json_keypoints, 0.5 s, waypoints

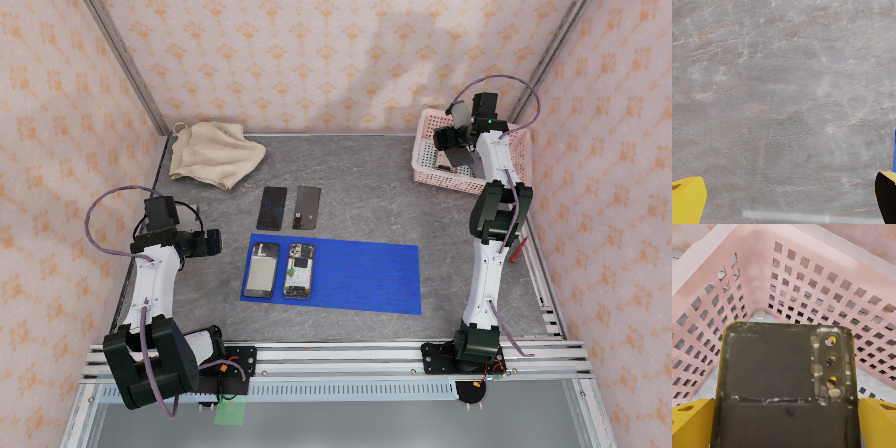R 636 -353 107, 65 14 -75, 28 -96 6, 74. L 270 365 110, 49 4 -87, 8 -100 0, 86. Camera -166 27 945, 50 -2 -86, -1 -100 2
{"right": {"points": [558.2, -370.1, 196.6, 622.8, -308.0, 104.1, 649.0, -397.6, 109.4]}, "left": {"points": [211.4, 360.4, 214.3, 274.2, 312.3, 109.7, 265.2, 417.6, 109.3]}}

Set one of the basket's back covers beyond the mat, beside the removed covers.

{"right": {"points": [520.6, -332.4, 286.2, 595.9, -284.0, 197.9, 610.4, -358.2, 202.0]}, "left": {"points": [211.5, 360.4, 214.3, 274.2, 312.7, 109.6, 265.2, 417.3, 109.2]}}
